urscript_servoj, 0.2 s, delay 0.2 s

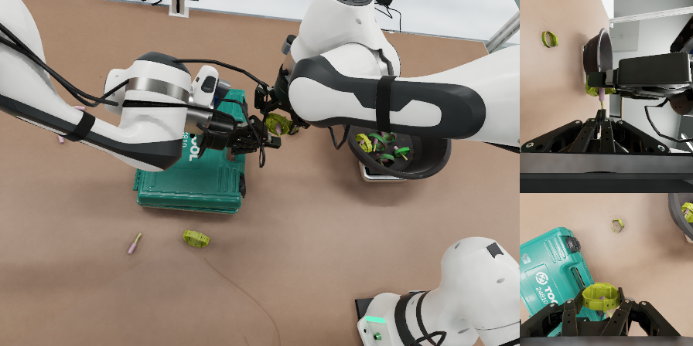R joints 110 3 -76 -129 5 131 57, 426 -198 206, 0 0 -100, -40 -92 0, 61. L joints -13 46 -51 -99 -108 157 68, 373 -185 212, -2 -98 -22, 0 -22 98, 5. Camera -1 -2 851, 42 -20 -89, -6 -98 20
servoj([1.9240, 0.0454, -1.3320, -2.2598, 0.0899, 2.2944, 0.9930]) # right
rq_move(83) # right
servoj([-0.2354, 0.7969, -0.8982, -1.7255, -1.8876, 2.7401, 1.1798]) # left
rq_move(240) # left

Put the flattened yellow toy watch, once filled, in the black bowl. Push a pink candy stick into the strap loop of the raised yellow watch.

rq_move(196) # right
servoj([-0.2474, 0.8278, -0.8744, -1.6732, -1.7944, 2.7330, 1.1019]) # left
rq_move(255) # left
